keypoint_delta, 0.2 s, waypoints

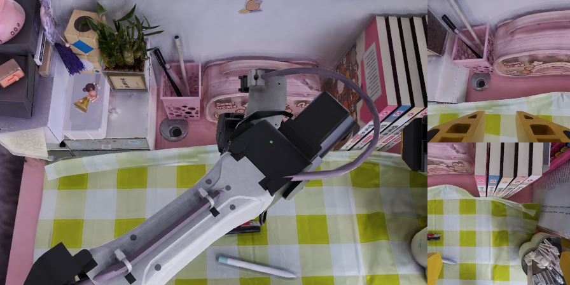R 297 508 218, -4 90 44, 100 3 3, 94. L 38 622 298, -25 69 68, 96 27 7, 23. Camera 813, 0 92 39, 100 0 0

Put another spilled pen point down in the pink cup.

R500500500 L502514490510524470522520490
